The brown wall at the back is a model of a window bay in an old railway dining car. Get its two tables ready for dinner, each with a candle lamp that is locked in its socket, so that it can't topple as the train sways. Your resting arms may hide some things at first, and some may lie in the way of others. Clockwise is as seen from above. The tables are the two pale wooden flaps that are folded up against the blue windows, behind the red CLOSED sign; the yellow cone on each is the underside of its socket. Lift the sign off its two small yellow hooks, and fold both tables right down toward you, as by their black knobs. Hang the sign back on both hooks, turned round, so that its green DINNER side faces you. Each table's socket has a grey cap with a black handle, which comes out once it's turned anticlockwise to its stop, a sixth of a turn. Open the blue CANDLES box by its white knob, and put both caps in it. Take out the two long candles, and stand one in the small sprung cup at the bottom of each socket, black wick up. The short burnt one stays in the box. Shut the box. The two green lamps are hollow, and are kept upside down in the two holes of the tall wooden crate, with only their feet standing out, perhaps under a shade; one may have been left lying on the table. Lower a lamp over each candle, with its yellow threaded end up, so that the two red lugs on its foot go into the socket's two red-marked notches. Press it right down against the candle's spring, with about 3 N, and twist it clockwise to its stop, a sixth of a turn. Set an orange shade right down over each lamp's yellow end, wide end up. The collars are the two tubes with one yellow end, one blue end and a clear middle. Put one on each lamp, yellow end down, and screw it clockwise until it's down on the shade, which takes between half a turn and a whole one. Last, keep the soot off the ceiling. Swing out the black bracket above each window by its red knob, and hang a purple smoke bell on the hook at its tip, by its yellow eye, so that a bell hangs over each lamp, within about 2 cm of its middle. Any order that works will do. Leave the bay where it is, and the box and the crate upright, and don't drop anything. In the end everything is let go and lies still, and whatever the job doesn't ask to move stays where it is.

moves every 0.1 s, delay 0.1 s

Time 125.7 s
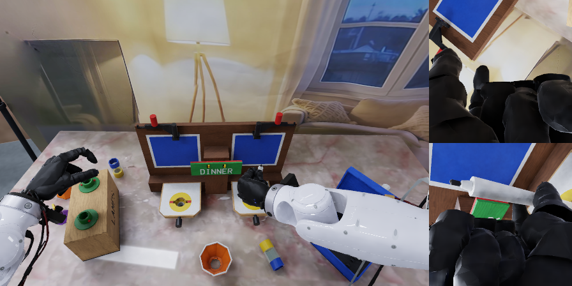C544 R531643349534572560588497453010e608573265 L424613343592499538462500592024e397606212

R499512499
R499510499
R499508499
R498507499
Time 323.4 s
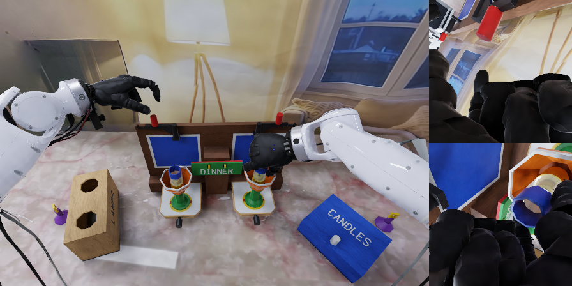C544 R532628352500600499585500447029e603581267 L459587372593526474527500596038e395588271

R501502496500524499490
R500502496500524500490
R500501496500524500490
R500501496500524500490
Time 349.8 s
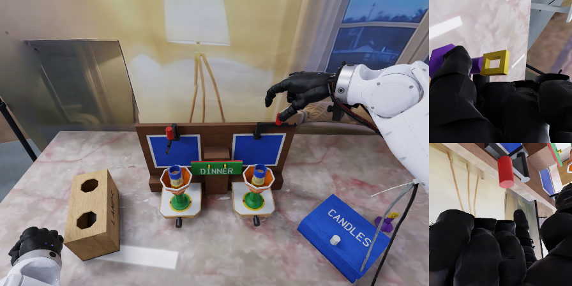C544 R540589368434571476534499406039e598584271 L395652300480598499452491587010e375575220

L524506473495492491494
L516503483498495495494
L517504484497497495494
L522507478494495493494
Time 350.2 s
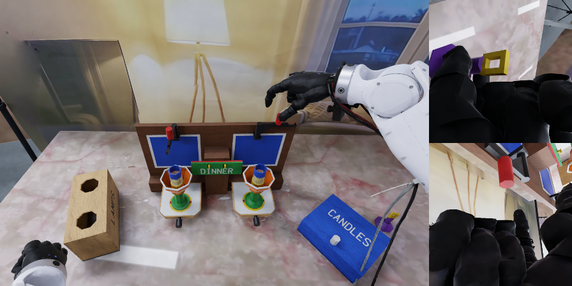C544 R540589368434571476534499406039e598584271 L402654291489599492444501583010e378581213

L525507476493495492494e513516484
L518503486496497494494e512514484
L514503488497497495494
L513503489497498496494
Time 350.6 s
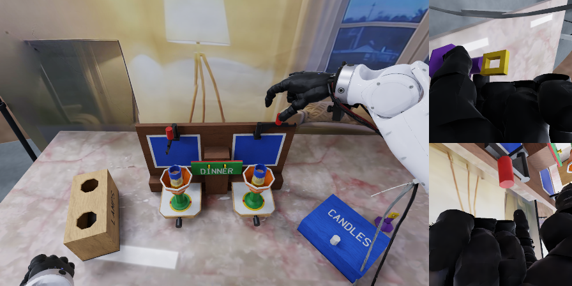C544 R540589368434571476534499406039e598584271 L409656283498599483440512579010e381585209

L514503489496499496494
L512502492497499496494
L509502494498499497494e507507493
L507502494498499498494e508508492
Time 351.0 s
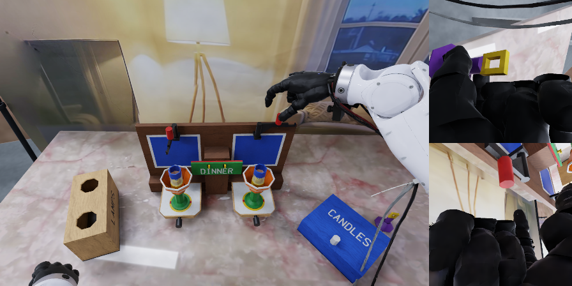C544 R540589368434571476534499406039e598584271 L414657279503598478440519577010e383587208

L507502495498498498494
L506501496
L506501497499500498494
L507501495499500497494
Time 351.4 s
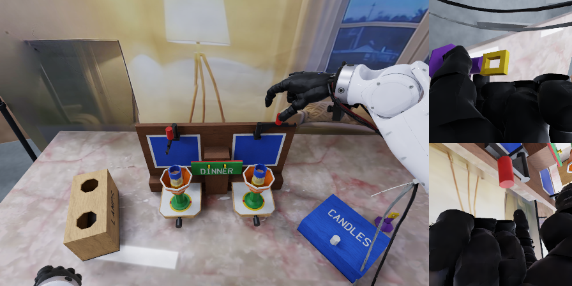C544 R540589368434571476534499406039e598584271 L416658277506597476439523576010e385589206

L504500497
Le505505495
Le505505496
hold
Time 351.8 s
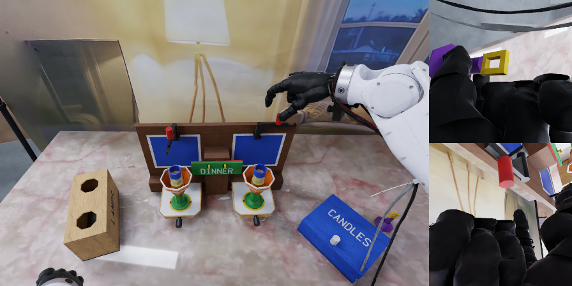C544 R540589368434571476534499406039e598584271 L417658275508596475439525576010e386590205

hold
hold
L512502492496499497494
L524505483492499494494
L531506481491500491494
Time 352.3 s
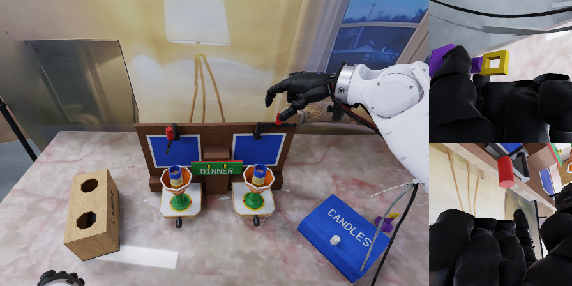C544 R540589368434571476534499406039e598584271 L420659273510595471439529574010e387591204

L533505482490502491494
L533504483490503492494e516518497
L530504486492504493494e517518496
L531504487491506492494
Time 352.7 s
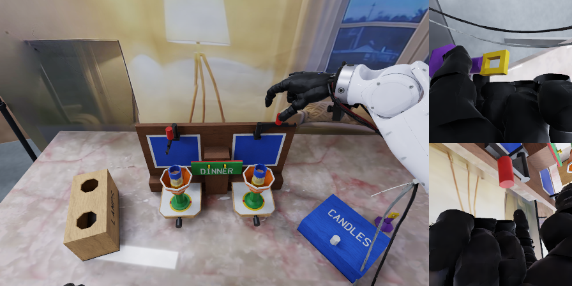C544 R540589368434571476534499406039e598584271 L432661265519589457445545570010e391597204

L534504487490508492494
L524503493493506495494
L521504495493509496494
L522505495492513496494
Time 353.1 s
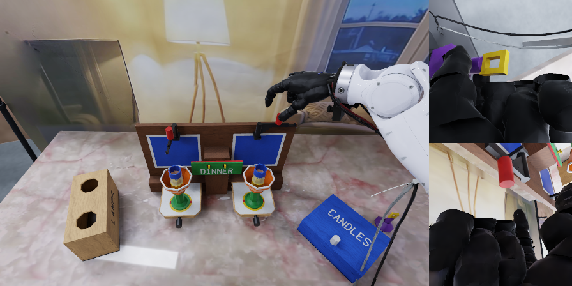C544 R540589368434571476534499406039e598584271 L443662260521581445457558569010e396603206

L520506498492516496494
L515506501493517498494
L505506505495518501494
L500506506495518501494
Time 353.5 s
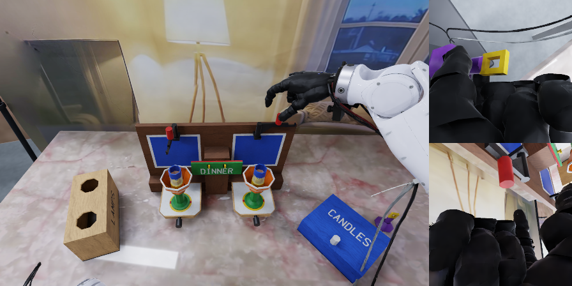C544 R540589368434571476534499406039e598584271 L449664259509573433475567570010e398607212

L490507508496518503494
L482507511497517506494
L473506511499516508494
L468505512501516508494
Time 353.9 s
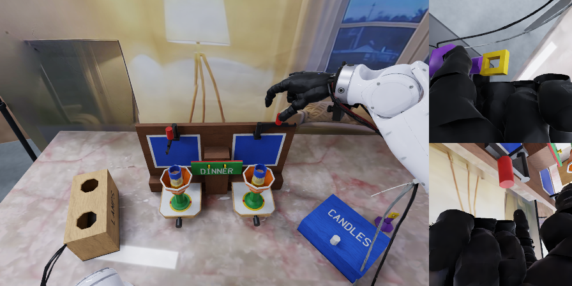C544 R540589368434571476534499406039e598584271 L445667263488570430489570571010e396607217

L478503507501510505494
L479499508504508506494e483484508
L475496512508511507494e479479507
L481491518511512507494
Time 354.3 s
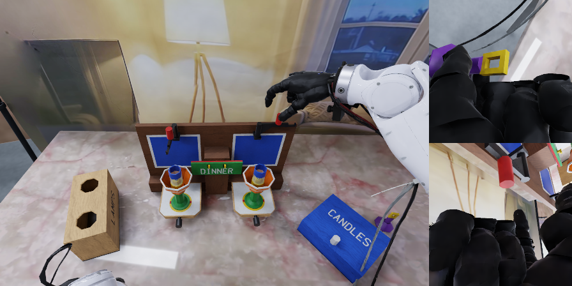C544 R540589368434571476534499406039e598584271 L435667267471572437495565576010e390602220

L491489519513511506494
L504487523514510503494
L510486525513509502494
L510490519509506501494
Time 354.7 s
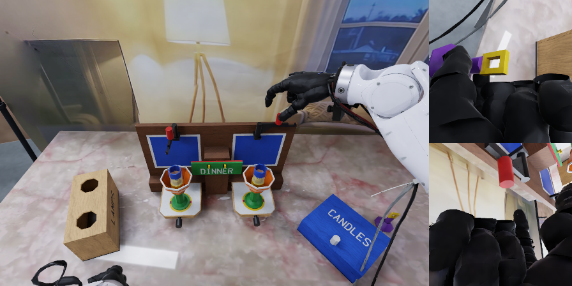C544 R540589368434571476534499406039e598584271 L432662277457580457503548588010e387598222

L512491519509505500494
L515488525511505500494
L516487525510505500494
L517487526510504500494e515516502
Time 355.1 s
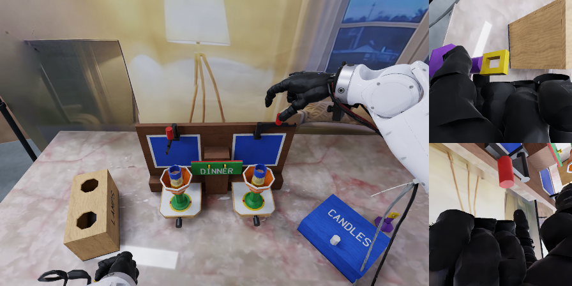C544 R540589368434571476534499406039e598584271 L437657286454584473509535593010e389601224

L517486527511503501494e517518502
L517486527510503500494
L511492516506502500494
L511490517506501500494
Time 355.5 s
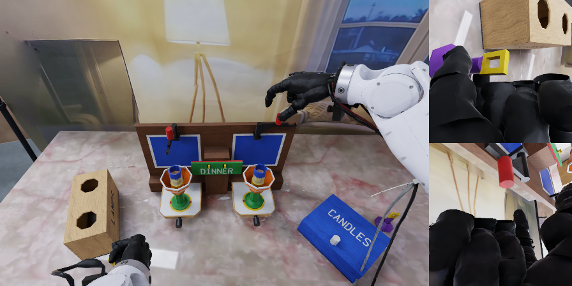C544 R540589368434571476534499406039e598584271 L444652296453587487514521597010e395607225

L514486523508501501494
L517482529510502501494e522518506
L511490517506501501494e518513499
L513486522507499500494
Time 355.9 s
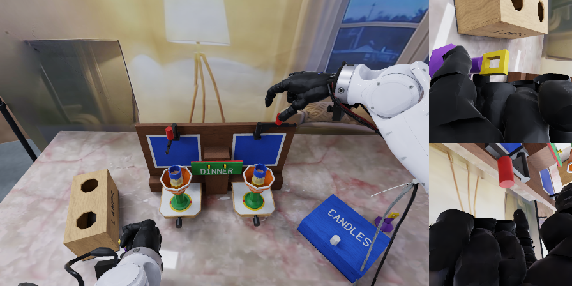C544 R540589368434571476534499406039e598584271 L449646305452588499516510598010e401612228

L518477533511499502494
L522468542512499502494
L522467541511498503494e541519525
L521464542510496503494e548518526
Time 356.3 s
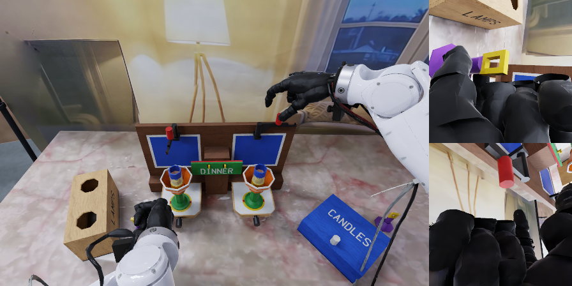C544 R540589368434571476534499406039e598584271 L456636317449586510514497599010e411618235

L521466540507495503494
L519464541503493504494
L520464540500493504494e562502537
L524467538494494503494e572496533
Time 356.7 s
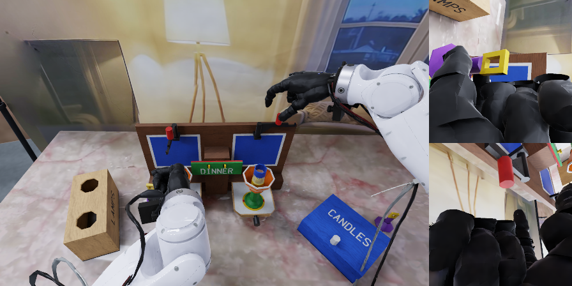C544 R540589368434571476534499406039e598584271 L464622333443581512507490599010e431622247

L526473533487494503494
L517484520492497501494
L506493509
hold
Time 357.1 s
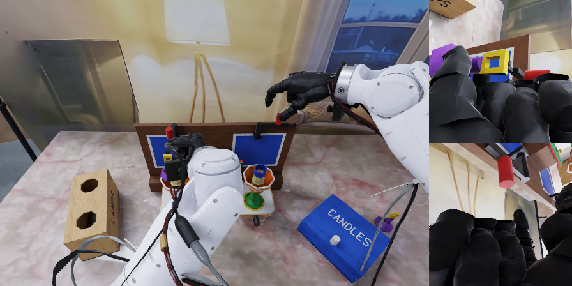C544 R540589368434571476534499406039e598584271 L472613343440580500501501600010e453619257

Le504500498
Le504500498
hold
hold
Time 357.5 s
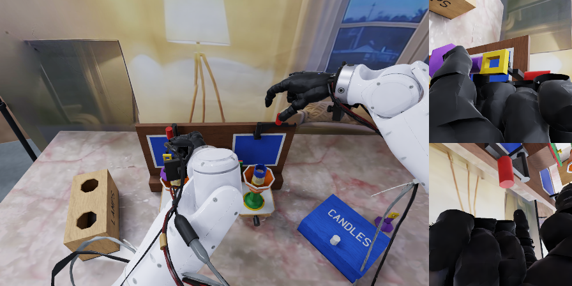C544 R540589368434571476534499406039e598584271 L472613343440580500501501600010e454619257

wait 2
L498499502499501500494
L497498505498503500494
L498498504
L498497505e508500496
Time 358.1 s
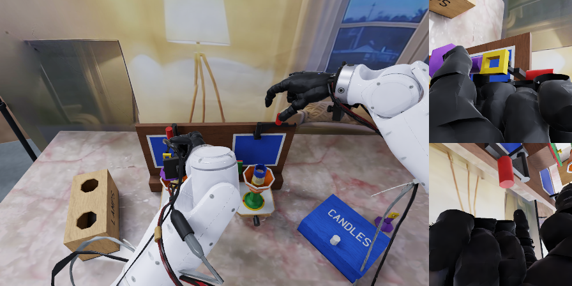C544 R540589368434571476534499406039e598584271 L472614344440580500504503600010e454619257

L498498507e509500496
L499501503
L499500504
L500499506
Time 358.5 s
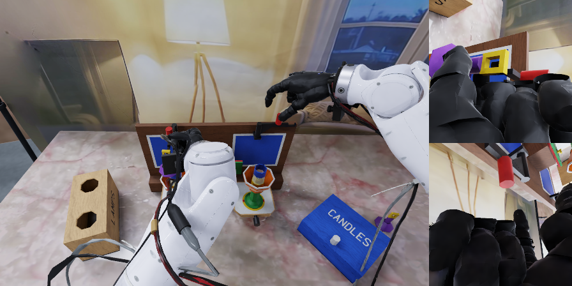C544 R540589368434571476534499406039e598584271 L471613346440580500504503600010e456619257

L500499506
L500499503
hold
hold
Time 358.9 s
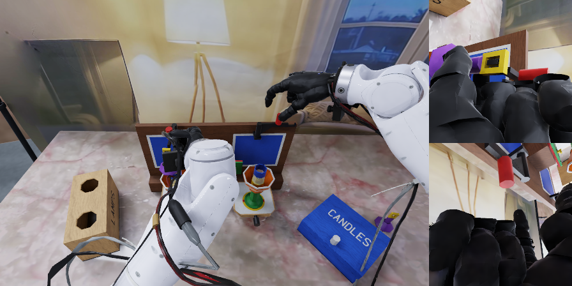C544 R540589368434571476534499406039e598584271 L471613347440580500504503600010e456618258

hold
L501499503
L501500506
L500500506
L500503503
L500505502
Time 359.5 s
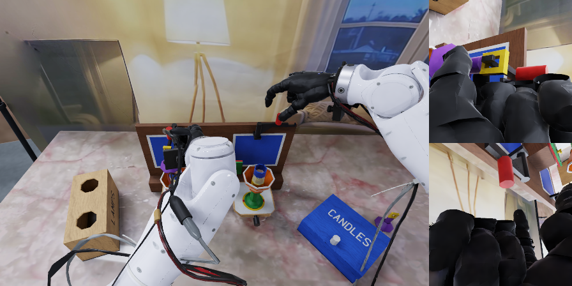C544 R540589368434571476534499406039e598584271 L471613349440580500504503600010e456618259

L499506501
L499503500500501500524
L500501499500501500524e503501496
L500501499500501500515e504501496
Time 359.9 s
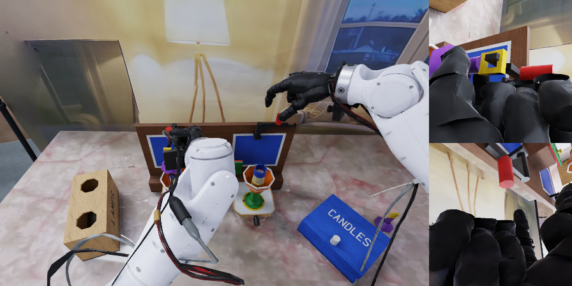C544 R540589368434571476534499406039e598584271 L471614350440580501504502600019e455618259

hold
hold
hold
hold
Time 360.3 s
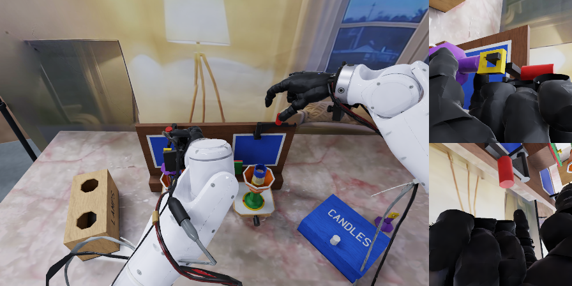C544 R540589368434571476534499406039e598584271 L471615349441580501505503600028e456618258

hold
hold
hold
hold
hold
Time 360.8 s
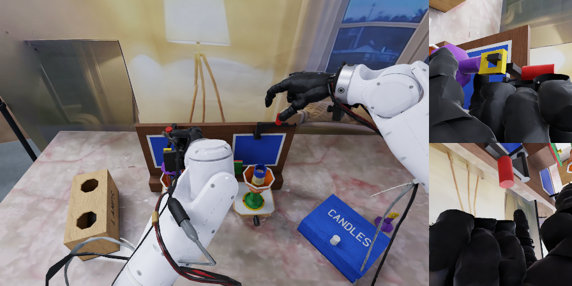C544 R540589368434571476534499406039e598584271 L471615349440580501505503600028e456618258

hold
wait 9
L506494502
L512489505
L520481509
